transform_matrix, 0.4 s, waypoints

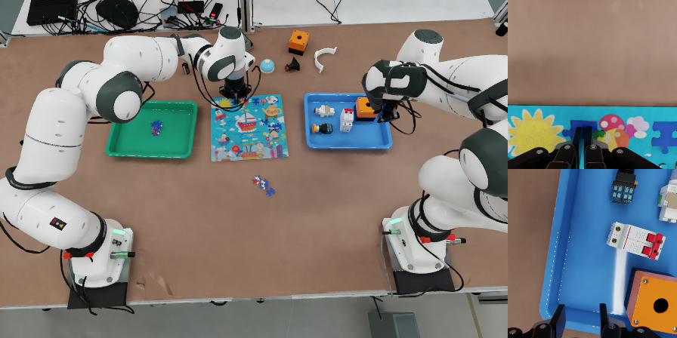R 370 -449 152, 0 0 -100, 99 14 0, 36. L 562 64 17, 0 0 -100, 3 -100 0, 6. Camera -233 9 1076, 41 0 -91, -4 -100 -1
right matrix: -0.139 0.990 0.000 0.370 0.990 0.139 0.003 -0.449 0.003 0.000 -1.000 0.152; gripper: 0.036
left matrix: 1.000 0.029 -0.003 0.562 0.029 -1.000 0.002 0.064 -0.003 -0.002 -1.000 0.017; gripper: 0.006

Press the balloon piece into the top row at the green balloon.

right matrix: -0.140 0.990 -0.001 0.370 0.990 0.140 0.004 -0.449 0.004 0.000 -1.000 0.152
left matrix: 1.000 -0.012 -0.002 0.554 -0.012 -1.000 0.001 0.081 -0.002 -0.001 -1.000 0.041; gripper: 0.020
